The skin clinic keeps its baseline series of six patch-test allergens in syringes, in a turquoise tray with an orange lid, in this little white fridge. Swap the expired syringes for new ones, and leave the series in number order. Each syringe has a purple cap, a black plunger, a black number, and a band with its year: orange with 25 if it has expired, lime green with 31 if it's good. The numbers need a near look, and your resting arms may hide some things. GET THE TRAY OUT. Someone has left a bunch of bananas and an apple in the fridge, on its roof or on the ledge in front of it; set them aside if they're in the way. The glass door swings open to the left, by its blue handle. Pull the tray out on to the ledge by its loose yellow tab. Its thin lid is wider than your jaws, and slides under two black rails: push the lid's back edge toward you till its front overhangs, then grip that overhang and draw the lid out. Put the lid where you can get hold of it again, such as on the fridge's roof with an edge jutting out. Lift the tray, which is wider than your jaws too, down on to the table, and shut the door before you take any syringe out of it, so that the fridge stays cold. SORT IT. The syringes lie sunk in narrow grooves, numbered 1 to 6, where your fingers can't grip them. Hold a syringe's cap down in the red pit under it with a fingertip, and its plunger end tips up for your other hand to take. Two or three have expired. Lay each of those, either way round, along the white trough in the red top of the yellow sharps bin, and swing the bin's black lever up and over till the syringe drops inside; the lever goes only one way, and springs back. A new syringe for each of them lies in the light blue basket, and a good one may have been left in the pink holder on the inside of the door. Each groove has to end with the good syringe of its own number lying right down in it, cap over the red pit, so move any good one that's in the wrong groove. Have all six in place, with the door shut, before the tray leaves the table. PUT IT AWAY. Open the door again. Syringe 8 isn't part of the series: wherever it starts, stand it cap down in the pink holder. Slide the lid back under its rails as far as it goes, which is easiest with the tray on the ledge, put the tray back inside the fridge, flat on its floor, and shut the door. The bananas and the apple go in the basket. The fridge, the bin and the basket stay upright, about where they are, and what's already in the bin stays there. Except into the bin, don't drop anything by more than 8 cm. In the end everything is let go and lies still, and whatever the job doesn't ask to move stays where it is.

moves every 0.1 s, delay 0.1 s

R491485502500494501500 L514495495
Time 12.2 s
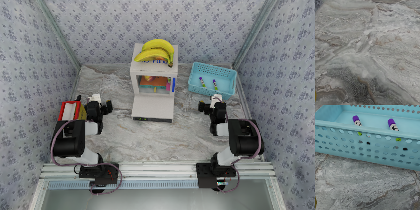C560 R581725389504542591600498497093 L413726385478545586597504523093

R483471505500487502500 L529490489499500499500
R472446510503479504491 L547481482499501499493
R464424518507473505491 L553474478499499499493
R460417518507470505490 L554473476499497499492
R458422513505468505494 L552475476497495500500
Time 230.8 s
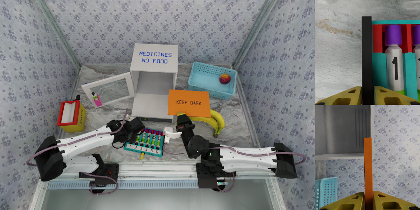C560 R526675343468500595499400500006 L466719337497590543599509489009

L513446520514492487492
L507454514511494491492
L503465510509495493492
L503472509508495493492
L504476510508496492492
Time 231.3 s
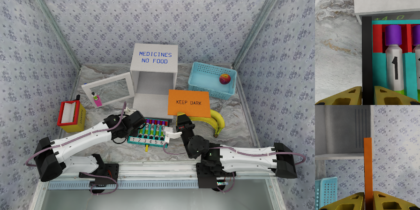C560 R526675343468500595499400500006 L467711338498589546599506492009

L505477510509496492492
L506476511509496491492
L507476511509496491492
L507478511509496492492
L506485509507497494492
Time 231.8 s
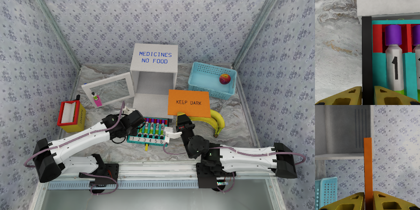C560 R526675343468500595499400500006 L467706340501586550600502494009

L504493506504498496492
L504498504502499498492
L505499503
L505499503
L504499502
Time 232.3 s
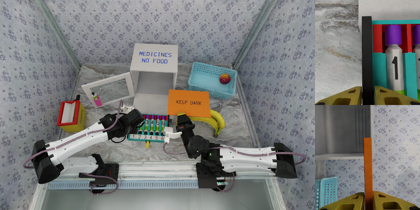C560 R526675343468500595499400500006 L468705341501585552600501496009

L503500501
L502500500
hold
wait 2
L504500517500503500492
L508500533501504500492
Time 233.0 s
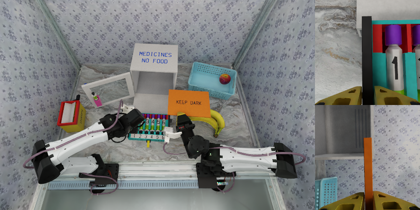C560 R526675343468500595499400500006 L468705343501585553600500497009

L509501548501505500492
L512502553500506499492
L514503553499507499492
L515502553499508498492
L516502552499508497492
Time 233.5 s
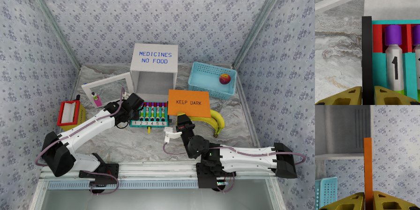C560 R526675343468500595499400500006 L468705363498584554600503500009

L515502552499507497492
L514507545499507497492
L514512538499506496492
L511521525499506497492
L511527517498507497492
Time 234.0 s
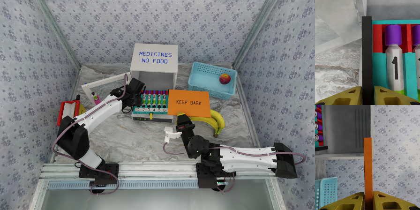C560 R526675343468500595499400500006 L469708381498583555600502501009

L510527510498506497492
L508528505497506497492
L505529499496505498492
L503529496495505499492
L503527495495505499492
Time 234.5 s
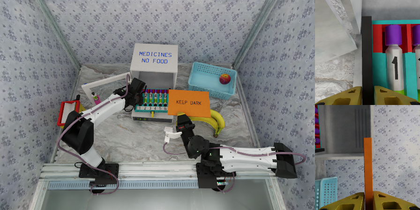C560 R526675343468500595499400500006 L470713385499582557600501500009

L503525495495505499492
L503522495495505498492
L503520494495505498492
L502518494495505499492
L502517494495505499492
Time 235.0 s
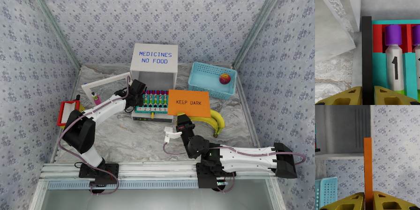C560 R526675343468500595499400500006 L471715385499582557600501500009

L502517493495505499492
L502517493495505499492
L502515494495504499492
L502510496496503499492
L503504498
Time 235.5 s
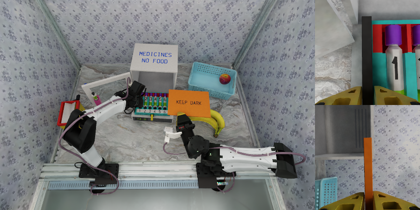C560 R526675343468500595499400500006 L471719384501584554600500497009

L501501498
hold
hold
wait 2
R504510488500502501495
R508519475499503501495
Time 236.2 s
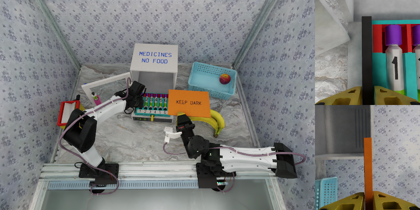C560 R526675342468500595500400500006 L471719384502585553600500496009

R493533468497503501495
R480538471495504501495
R465540478495506499495
R454542482495506494495
R447529487496506500495
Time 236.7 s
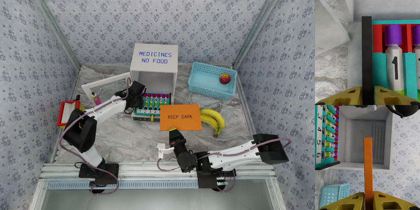C560 R510695328464509593487401505006 L471719384502585553600500496009

R443521490497506504495
R445517498500505508495
R445513503503504510495
R454511509504504512495 L499501500
R459509512504504511495 L500502499
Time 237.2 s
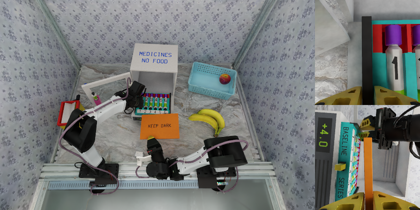C560 R487708325464508593491401505006 L471719384502585553600500496009

R475509516503504507495 L500502499
R487511516502504502495 L500502499
R496511514501503498495 L500502499
R498512513501502496495 L500502499
R498508510501501496495 L500502499
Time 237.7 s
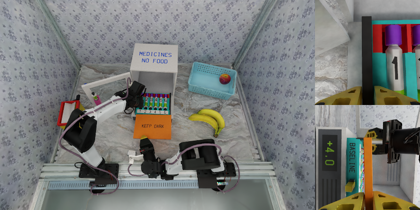C560 R483713328466506594495400504006 L471719384502585553600500496009

R498506508500501496495 L500502499
R498503506500501497495 L500502499
R498503506500501497495 L500502499
R498503506500501497495 L500502499
R498503506500501497495 L500502499
R498503505500501497495 L500502499
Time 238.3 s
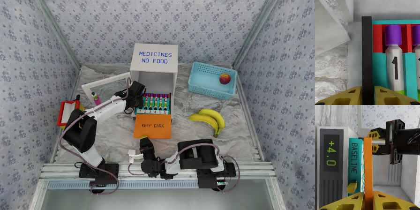C560 R483713329466506594494400504006 L471719384502585553600500496009

R499503503501500497495 L500502499
R499504501501500497495 L500502499
R500503500 L500502499
L500502499
R500498500 L500502499
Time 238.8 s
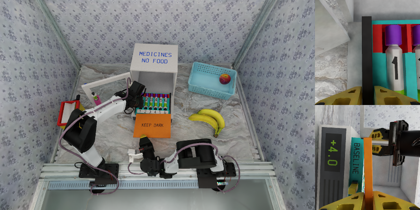C560 R483715330467507594491401504006 L471719384502585553600500496009

R500498500 L500502499
R500497500 L500502499
R500498500 L500502499
hold
L500502499
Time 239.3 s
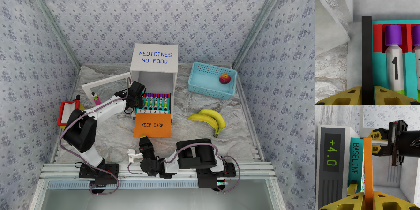C560 R483714330467506594491400503006 L471719384502585553600500496009

L500502499
L500502499
L500502499
R500501504
R500501507500500499495
R501502510
R500503510 L500502499
